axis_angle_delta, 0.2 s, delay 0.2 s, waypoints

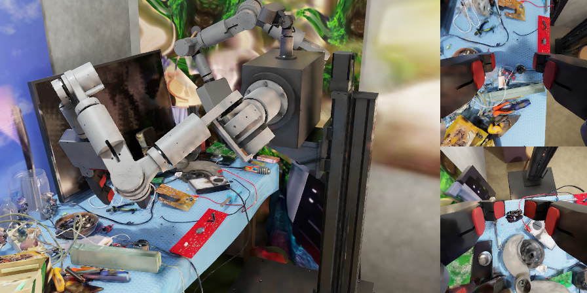R 239 -269 146, -50 9 -86, 15 99 2, 21. L 384 366 169, -5 -50 -87, -100 2 5, 106. Camera -420 1593 866, 35 -87 -34, -93 -37 0

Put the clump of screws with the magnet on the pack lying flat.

right position: -0.1 -4.0 0.1; rotation: -0.10 -0.27 0.96 5.8; gripper: 1.2
left position: 0.0 -0.3 0.1; rotation: -0.76 -0.13 -0.64 0.5
